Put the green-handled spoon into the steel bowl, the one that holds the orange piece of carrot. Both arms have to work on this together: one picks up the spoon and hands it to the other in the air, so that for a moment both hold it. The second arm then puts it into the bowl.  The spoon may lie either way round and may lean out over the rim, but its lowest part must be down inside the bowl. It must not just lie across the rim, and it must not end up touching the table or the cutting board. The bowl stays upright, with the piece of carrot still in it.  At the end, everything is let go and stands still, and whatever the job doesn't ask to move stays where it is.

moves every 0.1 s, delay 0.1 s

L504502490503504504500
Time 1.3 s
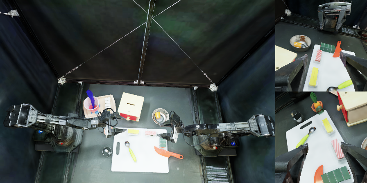C564 R547762316416553511533534588062 L499750320598519508512478403062

L508505481506508508500
L515508465512514514500
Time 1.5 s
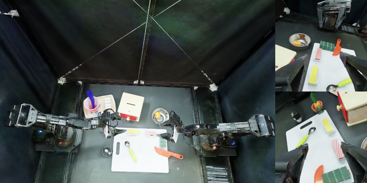C564 R547762316416553511533534588062 L499751320598521507512479403062

L521508455516519518500
L522511450518522522495
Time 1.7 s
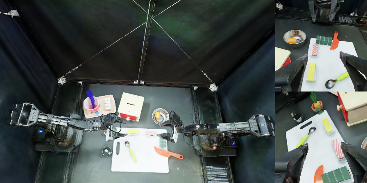C564 R547762316416553511533534588062 L502754312595532499503489401062

L521514452519523523495
L520516457521523523494
